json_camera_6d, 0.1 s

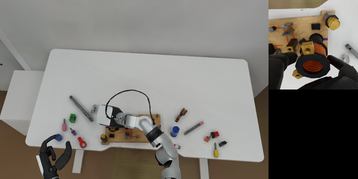R -105 153 1112, 6 25 97, -99 -6 8, 57, tips -9 73 197, -14 149 199, -17 98 120, -37 101 116, -58 103 121. L -313 217 1002, 39 -83 40, -91 -41 5, 50, tips -6 70 202, -4 135 206, 5 92 124, 26 97 121, 46 101 126. Camera 1193, 0 -45 -89
{"right": {"position": [-0.105, 0.153, 1.112], "rotation": [-0.080, 0.965, -0.250, -0.995, -0.062, 0.080], "gripper": 0.057, "thumb": [-0.009, 0.073, 0.197], "index": [-0.014, 0.149, 0.199], "middle": [-0.017, 0.098, 0.120], "ring": [-0.037, 0.101, 0.116], "little": [-0.058, 0.103, 0.121]}, "left": {"position": [-0.313, 0.217, 1.002], "rotation": [-0.124, 0.379, 0.917, -0.910, -0.411, 0.047], "gripper": 0.050, "thumb": [-0.006, 0.070, 0.202], "index": [-0.004, 0.135, 0.206], "middle": [0.005, 0.092, 0.124], "ring": [0.026, 0.097, 0.121], "little": [0.046, 0.101, 0.126]}}

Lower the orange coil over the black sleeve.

{"right": {"position": [-0.110, 0.156, 1.115], "rotation": [-0.052, 0.973, -0.226, -0.996, -0.034, 0.083], "gripper": 0.010, "thumb": [-0.009, 0.073, 0.197], "index": [-0.014, 0.149, 0.199], "middle": [-0.017, 0.098, 0.120], "ring": [-0.037, 0.101, 0.116], "little": [-0.058, 0.103, 0.121]}, "left": {"position": [-0.313, 0.216, 1.002], "rotation": [-0.124, 0.379, 0.917, -0.910, -0.412, 0.047], "gripper": 0.048, "thumb": [-0.006, 0.070, 0.202], "index": [-0.004, 0.136, 0.206], "middle": [0.005, 0.092, 0.124], "ring": [0.026, 0.097, 0.121], "little": [0.046, 0.101, 0.126]}}
